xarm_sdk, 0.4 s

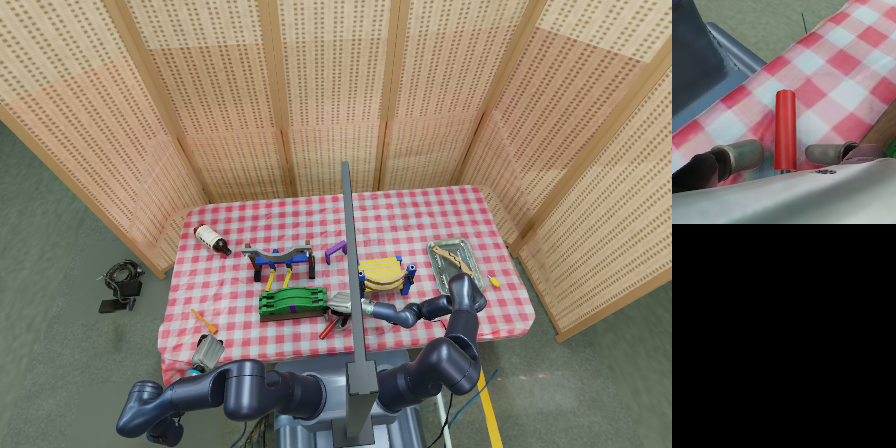R 272 35 34, -52 50 -70, 70 72 0, 32, tips -11 91 120, -27 118 148, -30 76 98, -43 78 82, -58 81 72. L 207 477 40, 31 39 -87, 79 -61 0, 40, tips -2 88 122, 15 120 149, 17 78 90, 32 83 76, 51 85 69. Camera -151 23 1282, 56 -2 -83, -7 -100 -2
right.set_servo_cartesian([272.4, 34.7, 34.0, -179.7, -45.8, 135.8])
right.set_gripper_position(285)
right.move_thumb(-10.8, 91.0, 120.1)
right.move_index(-27.2, 118.1, 148.2)
right.move_middle(-29.7, 76.4, 97.7)
right.move_ring(-42.9, 78.3, 81.5)
right.move_little(-58.5, 81.2, 72.2)
left.set_servo_cartesian([207.3, 477.3, 39.8, -180.0, -29.9, 52.1])
left.set_gripper_position(357)
left.move_thumb(-2.4, 88.3, 122.5)
left.move_index(15.1, 119.7, 148.6)
left.move_middle(16.8, 78.3, 90.4)
left.move_ring(31.8, 83.4, 75.8)
left.move_little(50.5, 85.5, 68.5)

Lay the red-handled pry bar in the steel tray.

right.set_servo_cartesian([261.0, 47.1, 19.3, -179.8, -45.8, 135.9])
right.set_gripper_position(337)
right.move_thumb(-10.7, 91.3, 119.6)
right.move_index(-27.2, 117.5, 148.1)
right.move_little(-58.4, 81.2, 72.0)
left.set_servo_cartesian([207.3, 477.2, 39.9, -179.9, -30.0, 52.1])
left.set_gripper_position(346)
left.move_thumb(-2.5, 88.8, 121.7)
